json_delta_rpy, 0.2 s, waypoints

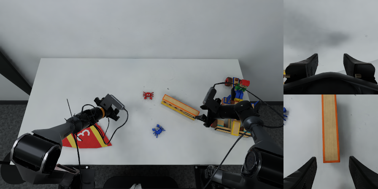R 278 -274 88, 27 43 -86, 86 -51 2, 52. L 325 145 54, 56 -34 -75, 64 75 14, 52. Camera -4 14 884, 42 -1 -91, 1 -100 1

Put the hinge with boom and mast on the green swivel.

{"right": {"position": {"x": -1.0, "y": 4.1, "z": -11.3}, "rotation": {"roll": 0.2, "pitch": 0.4, "yaw": 0.7}, "grip": 0.53}, "left": {"rotation": {"roll": 0.0, "pitch": 0.0, "yaw": -0.1}}}
